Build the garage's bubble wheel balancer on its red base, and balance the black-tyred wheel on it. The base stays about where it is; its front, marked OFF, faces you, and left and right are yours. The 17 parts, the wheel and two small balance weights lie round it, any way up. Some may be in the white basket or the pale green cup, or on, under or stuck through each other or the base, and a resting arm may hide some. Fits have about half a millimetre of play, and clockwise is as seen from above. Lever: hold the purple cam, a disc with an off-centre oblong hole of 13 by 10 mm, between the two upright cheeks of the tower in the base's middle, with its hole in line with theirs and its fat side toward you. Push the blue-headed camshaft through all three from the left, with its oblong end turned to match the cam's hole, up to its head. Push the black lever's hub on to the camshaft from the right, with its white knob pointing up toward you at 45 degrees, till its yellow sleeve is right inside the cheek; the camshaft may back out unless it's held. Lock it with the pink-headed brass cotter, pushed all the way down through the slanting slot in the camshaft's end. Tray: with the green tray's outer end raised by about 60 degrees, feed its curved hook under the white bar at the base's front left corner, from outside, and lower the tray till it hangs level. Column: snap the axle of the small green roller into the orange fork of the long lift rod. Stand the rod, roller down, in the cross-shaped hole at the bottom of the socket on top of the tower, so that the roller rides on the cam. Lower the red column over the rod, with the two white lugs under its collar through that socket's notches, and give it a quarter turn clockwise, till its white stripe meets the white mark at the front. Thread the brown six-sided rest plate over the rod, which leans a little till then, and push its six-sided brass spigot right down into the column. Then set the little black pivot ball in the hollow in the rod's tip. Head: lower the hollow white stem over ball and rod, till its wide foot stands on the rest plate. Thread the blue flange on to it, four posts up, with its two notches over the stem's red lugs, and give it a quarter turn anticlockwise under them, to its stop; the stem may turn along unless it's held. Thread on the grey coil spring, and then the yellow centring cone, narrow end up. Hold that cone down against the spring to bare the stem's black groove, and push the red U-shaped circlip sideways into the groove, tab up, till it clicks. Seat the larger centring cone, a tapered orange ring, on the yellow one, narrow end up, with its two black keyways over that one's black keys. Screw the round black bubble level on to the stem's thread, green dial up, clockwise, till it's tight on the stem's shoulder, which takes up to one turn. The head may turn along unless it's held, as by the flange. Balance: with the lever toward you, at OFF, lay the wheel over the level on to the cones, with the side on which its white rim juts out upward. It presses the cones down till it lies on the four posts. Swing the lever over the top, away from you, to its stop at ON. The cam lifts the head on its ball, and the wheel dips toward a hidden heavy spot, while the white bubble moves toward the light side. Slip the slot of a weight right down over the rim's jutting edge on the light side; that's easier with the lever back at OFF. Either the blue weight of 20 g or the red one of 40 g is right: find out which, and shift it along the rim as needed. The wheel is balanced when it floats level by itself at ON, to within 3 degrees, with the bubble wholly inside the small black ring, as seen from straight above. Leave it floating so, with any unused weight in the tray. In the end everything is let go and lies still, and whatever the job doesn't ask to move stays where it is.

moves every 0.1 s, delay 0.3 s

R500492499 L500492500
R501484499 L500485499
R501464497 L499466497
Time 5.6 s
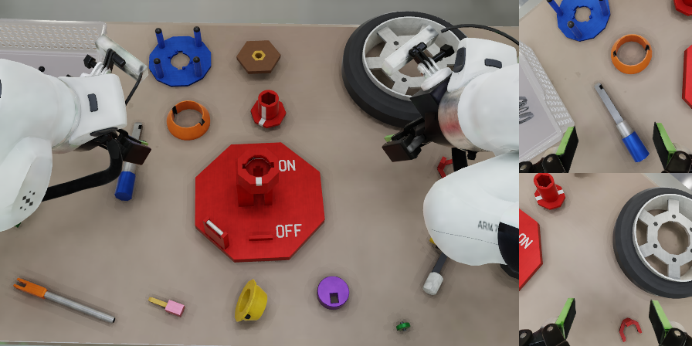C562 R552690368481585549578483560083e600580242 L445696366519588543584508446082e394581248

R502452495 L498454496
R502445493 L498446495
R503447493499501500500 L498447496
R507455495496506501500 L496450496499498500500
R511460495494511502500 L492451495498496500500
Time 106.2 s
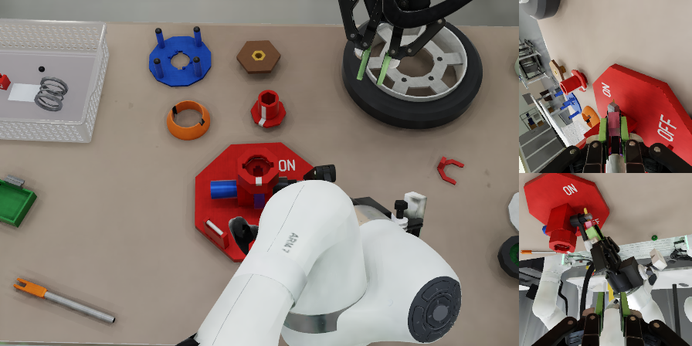C562 R531657361476570433594500466017e589599300 L512701345470566568503572431013e454613223

L501501501500500499509
L501500498
hold
hold
hold
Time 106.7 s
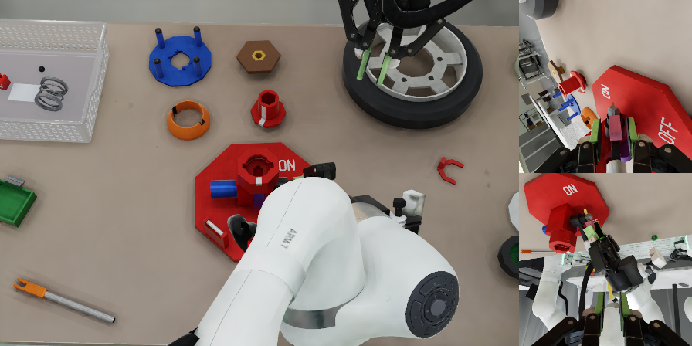C562 R531657361476570433594500466017e589599300 L512702346470567568504572431029e454613223

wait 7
L502496496
L503492493
L506481482499499500540
L507473474498498500540
L500463467496493497540
L491459466494490496540
L474460472492488495534
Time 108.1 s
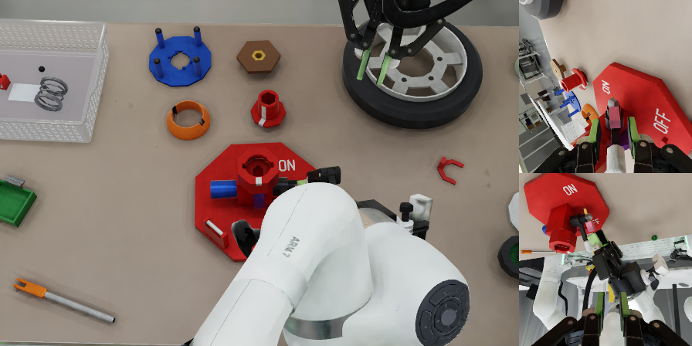C562 R531657361476570433594500466017e589599300 L514695339470568567505571430040e450610221

L462463476491487494526
L448473485491488494518
L443479490492488494509
L439487497492488494500
L440490500492488494500
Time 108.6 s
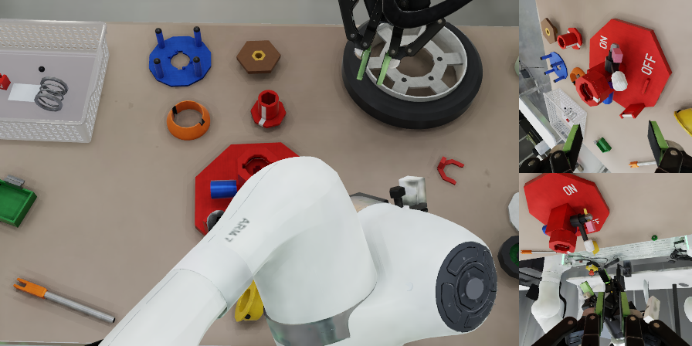C562 R531657361476570433594500466017e589599300 L496675326464581547531558424082e432597219

L438495504492488494500
L438497506492488494500
L439501508492489494500
L440504510492489494500
L441508512493488494500
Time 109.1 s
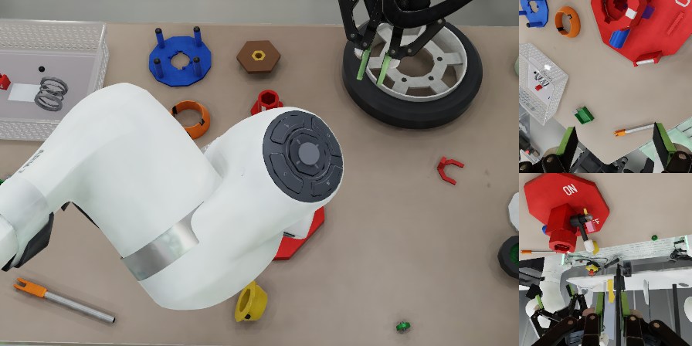C562 R531657361476570433594500466017e589599300 L463672327465590525555541427082e418591218

L442509513493488494500
L443513516492488494500
L444516518492488493500
L447522521492488493500
L448524522493489494500
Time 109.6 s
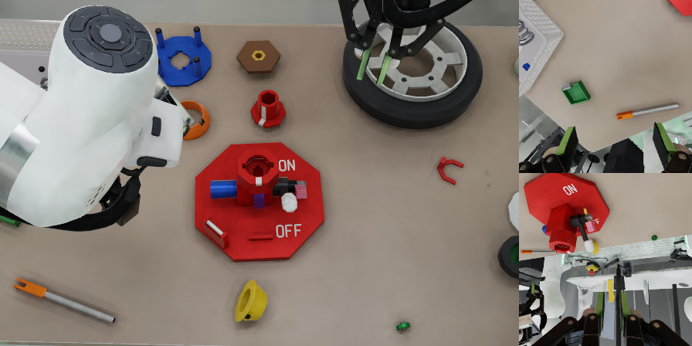C562 R531657361476570433594500466017e589599300 L431677334472596503575524438082e413588223

L452530523492489495500
L456534525492488495500
L464538526492489495500
L470540526493489495500
L482530519495492497500
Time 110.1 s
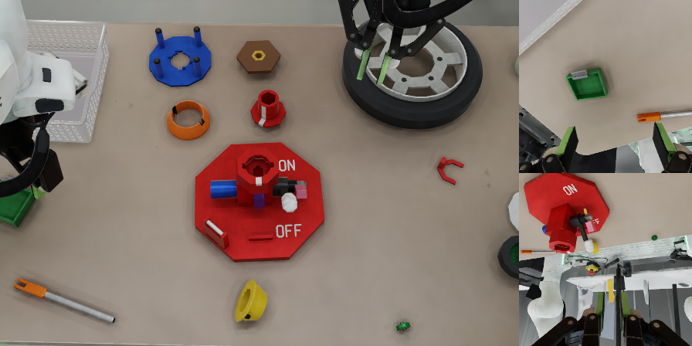C562 R531657361476570433594500466017e589599300 L408692343484598485588507453082e409583242

L489519514497495498500
L497504506
L498499502
L498498501
L498498501
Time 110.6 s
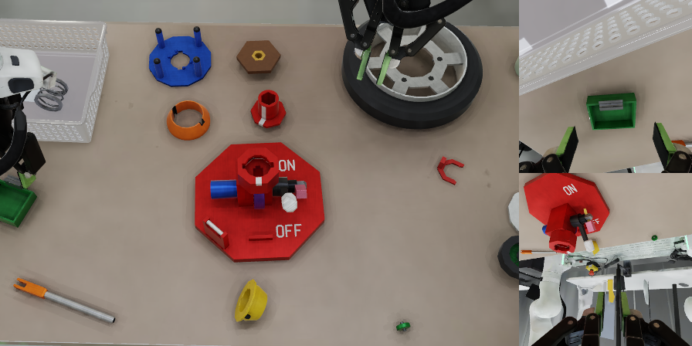C562 R531657361476570433594500466017e589599300 L400706351493596474594497465082e400582265

L498499501
L498499501
hold
hold
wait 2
L500503499
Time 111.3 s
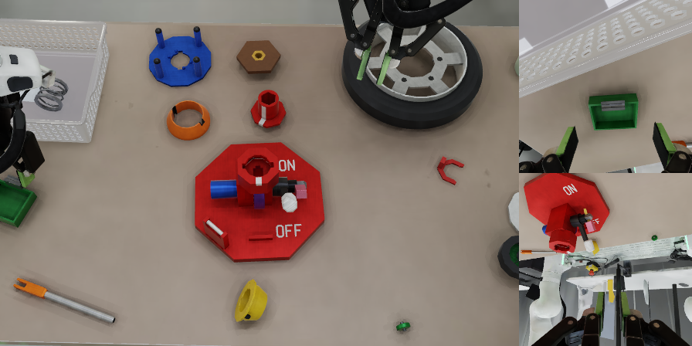C562 R531657361476570433594500466017e589599300 L399706351493596475594498465082e399582265

L500507498
L499514497501500501500
L499519497
L499519497
L499516497
L499514498
L499514497
L499510499
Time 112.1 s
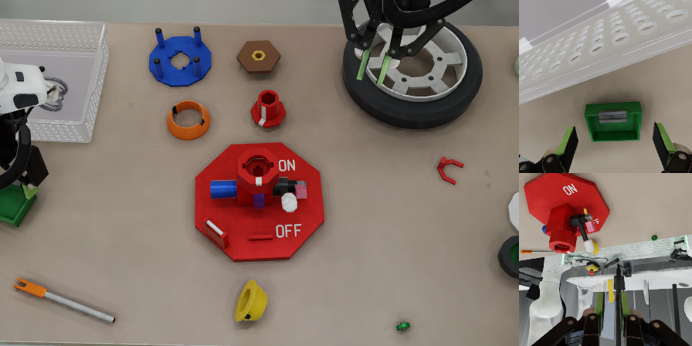C562 R531657361476570433594500466017e589599300 L398713349492597475594499465082e399582267

L499506500
L499502500
L500502500
L500502500500500500460
L500502501500500500460
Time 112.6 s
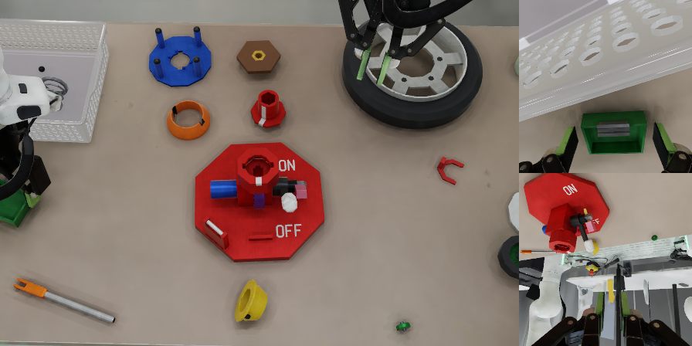C562 R531657361476570433594500466017e589599300 L398717348492597475594499465082e398583269

L500502501500500500460
L500501501500500500460
L500501500500500500460
L500501500500500500460
L500501500500500500460
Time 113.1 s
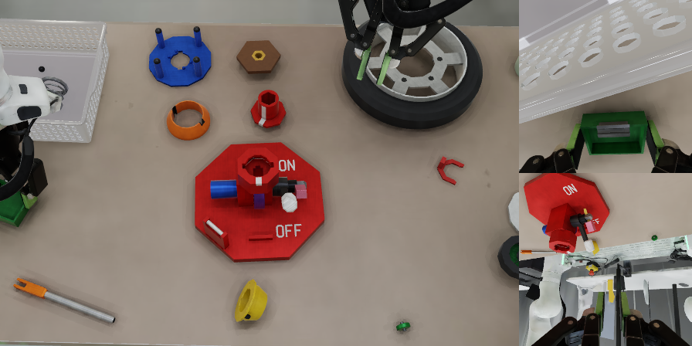C562 R531657361476570433594500466017e589599300 L398717348492597475594499465068e398583269

hold
R492499499503498500540 L500496500
R484499497507496500540 L500491500
R466497494514492500540 L508476501498497500490
R455496492519489500540 L516463501496495500490
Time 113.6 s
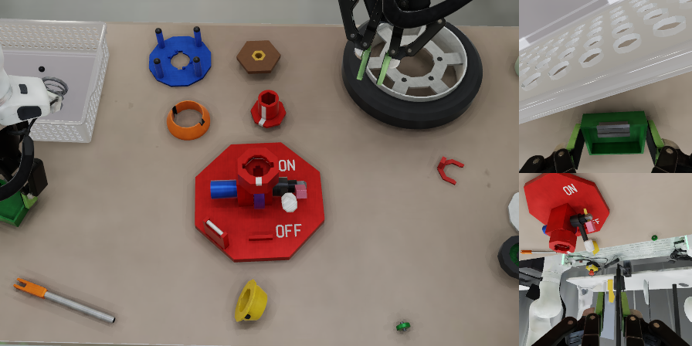C562 R529657361477572434595502468024e587598298 L398717349492597475594499465068e398583268

R447496491521488499540 L532454504491490500490
R447497491522488499538 L542455505488486500490
R448498493522488500530 L548456508487484499490
R449496493522487500522 L548456508487484499490
R448496493521487500514 L548454506486484499490
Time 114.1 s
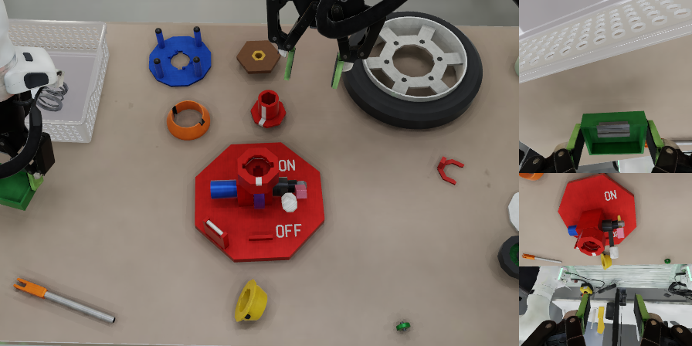C562 R506654358487589457599509488059e581594290 L409700350495593464598497479068e399583269

R447496493521488500506 L549453507486484500490
R447496493522488500500 L549454508487484499490
R447495493522488500500 L549454507487484499490
R448495494521489500500 L547454506487485499490
R450496496520489501500 L545456506488485499490
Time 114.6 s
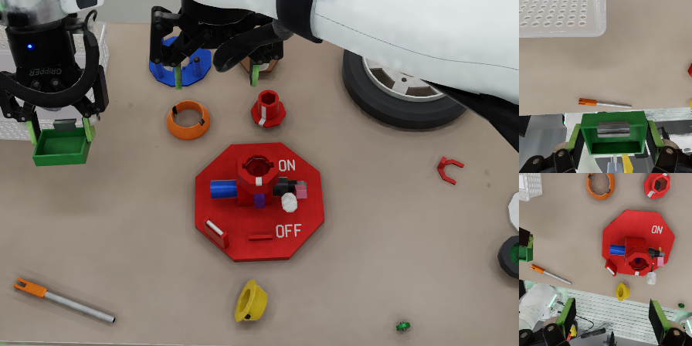C562 R477651354492600494598509516082e573591281 L434678354510582444599496512068e397588283

R463497498515492501500 L533467505491489499490
R477498498509496500500 L521477502494494499490
R493499502504498500500 L509488499497498499490
R497500502 L504493499
L501496498
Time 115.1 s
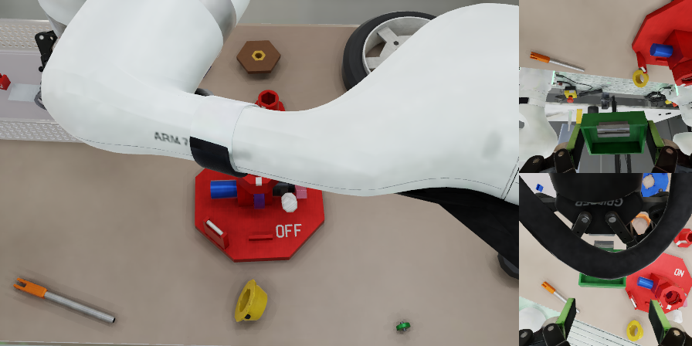C562 R455649350490597523594501535082e567592277 L453661357524571434594501535068e396593294

L501496498
L501496498
L501496498
L501496498
L500498499
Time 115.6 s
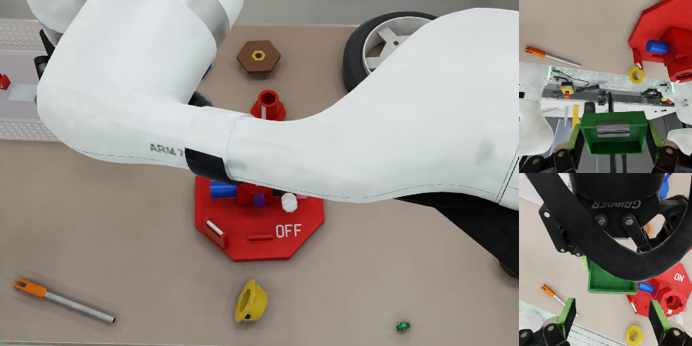C562 R455649351490597524594501535082e566592277 L454661357524571434594500535068e396594295

hold
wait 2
R499504502
R499508503500501500500
R498515506
R497518507
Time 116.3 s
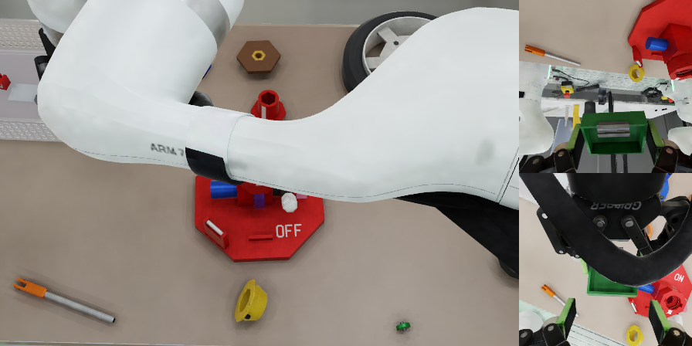C562 R455649351490597524594501535082e566593277 L454660357525570433594500535068e396594295

R497517506
R498514504
R499509503
R499506502
R499502502
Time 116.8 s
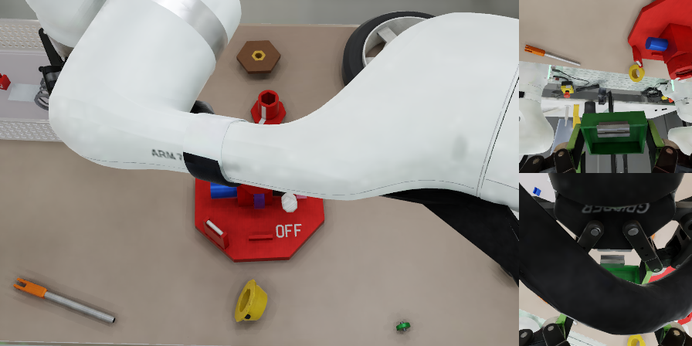C562 R454658353490597524594501535082e565594279 L454660357525570433594500535068e396594295

hold
R500500500500501500460
R500501500500501500460
R500501501500500499460
R500500501500500499460
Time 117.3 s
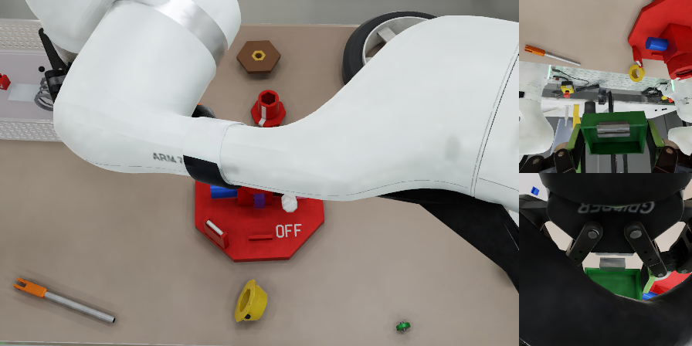C562 R454659354490597524594501534080e565594279 L454660357525570433594500535068e396594295

R500500501500500499460
R500501501500500500460
R500501501500500500460
hold
L500499499500500501514
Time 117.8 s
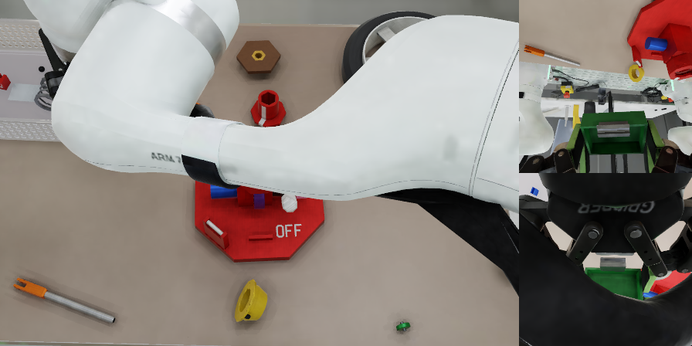C562 R454659354490597524594501534069e565594279 L454660357525570434594499535068e396594295

L500499499500500501511
L500499499500500501511
L500500501501500500506
R499497498 L500502503
R500498498 L500502501
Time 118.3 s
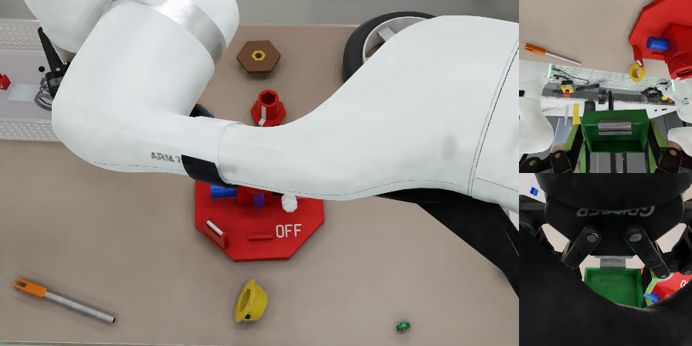C562 R454660354491597524594500534069e565594279 L454659356524570433594501535079e396594295

hold
hold
hold
hold
hold
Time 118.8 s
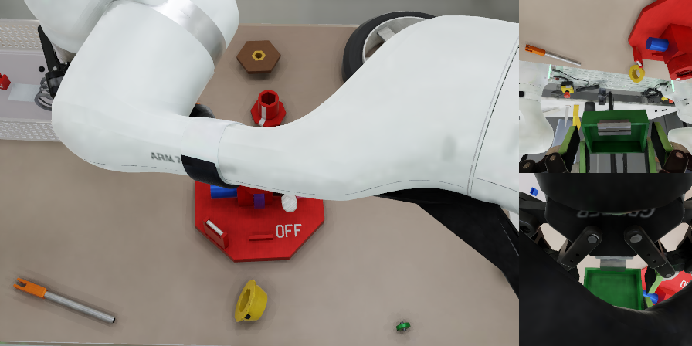C562 R454659354490597524594501534069e565594279 L454660357524571434594500535079e396594296

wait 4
L499496504
L497492508
L491484515
L485479519
R501503497499503500490 L471483515
R502506494497505500490 L460490509
R505514486494512501490 L465497502
R507520479491519502490 L475498500
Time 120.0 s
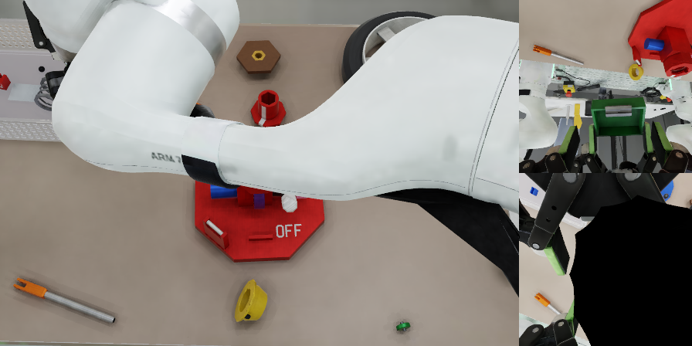C562 R454660353491597523595502532069e565594279 L445652364525571434594500535079e395596298

R510526475490522502490 L491500498
R510526475490522503490 L497500499
R510526475490522503490
R510526474490523503490
R509526474490523503490
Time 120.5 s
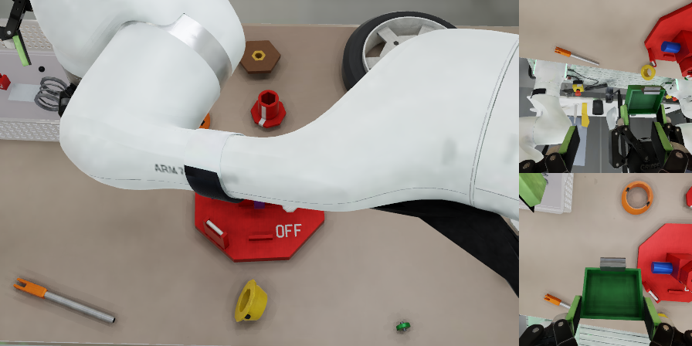C562 R458670343493599510600507499069e567592277 L436652364525571434594500535079e392596298

R510527474489523503490
R510526475489523503490
R509525475490523503490
R509525475490522503490
R510526475490522503490
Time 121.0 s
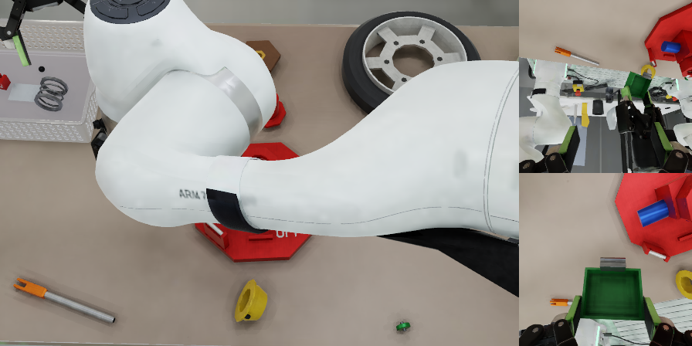C562 R464686327488599492586506450069e571589273 L436652364525571434594500535079e392596298

R511522487493516502490
R512517496495511501490
R509509503497505501490
R507504506
R502501504
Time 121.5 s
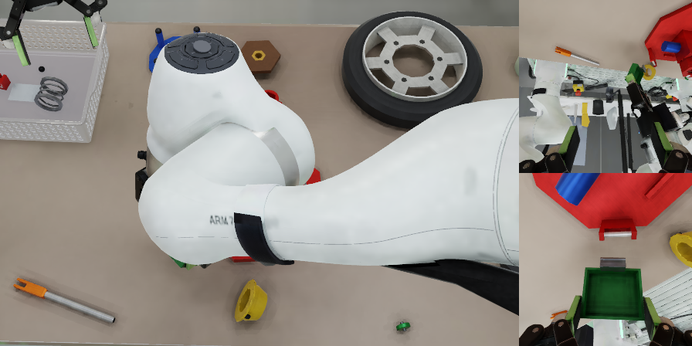C562 R469697319481597483567500426069e574587271 L436652364524571434594500535079e392596298

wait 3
R500500501
R501500502
R502501503
R503502503
R503502503
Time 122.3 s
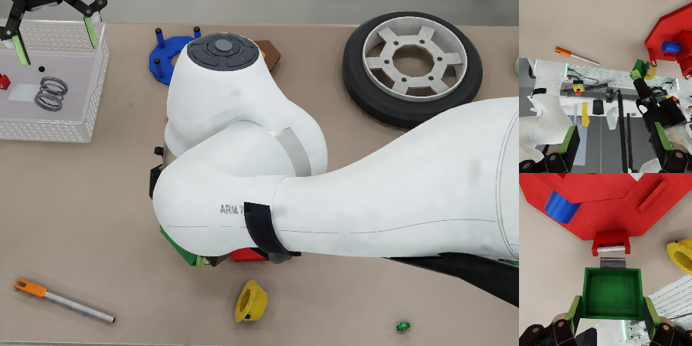C562 R471698321480597483567501426069e575587271 L436652364524571434594500535079e392596298

R502502503
R501501502
R500501502
hold
R500501502500499500490
